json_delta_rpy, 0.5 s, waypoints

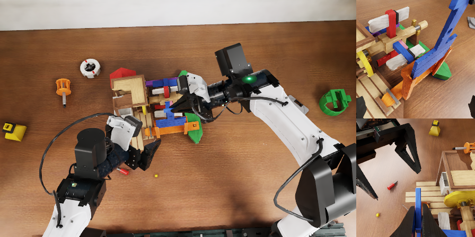R 323 23 224, -9 87 -48, 99 10 0, 6. L 278 110 166, 63 -60 -49, -60 -78 17, 95. Camera 19 32 914, 37 -2 -93, -4 -100 0

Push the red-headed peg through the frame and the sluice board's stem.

{"right": {"position": {"x": 0.5, "y": 0.2, "z": -15.1}, "rotation": {"roll": 0.1, "pitch": 0.2, "yaw": -0.1}, "grip": 0.04}, "left": {"position": {"x": -0.1, "y": -0.2, "z": -0.2}, "grip": 1.00}}
